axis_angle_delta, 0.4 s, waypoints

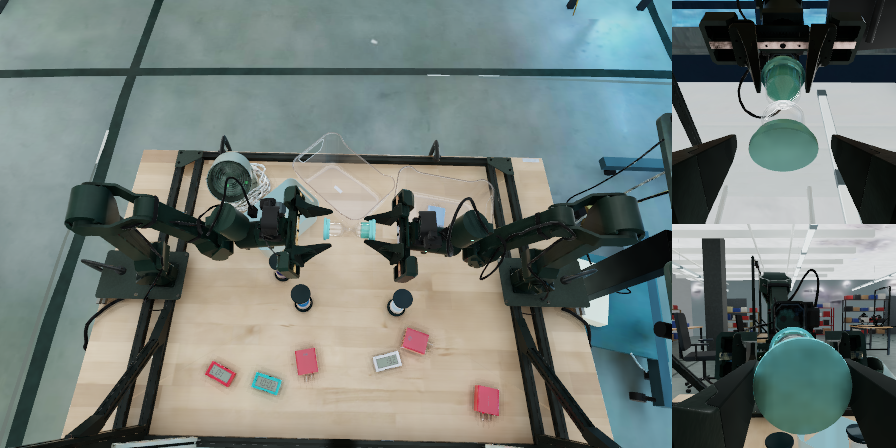R 30 -45 264, 2 97 26, 100 -2 1, 46. L 32 43 264, -2 -96 28, 100 -2 0, 69. Camera -262 24 935, 41 0 -91, 2 -100 1

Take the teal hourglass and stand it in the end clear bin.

right position: 2.3 -11.5 -0.7; rotation: -0.88 -0.44 -0.17 26.6; gripper: 0.1
left position: -1.8 9.1 -2.1; rotation: 1.00 0.05 -0.03 22.2; gripper: 7.0
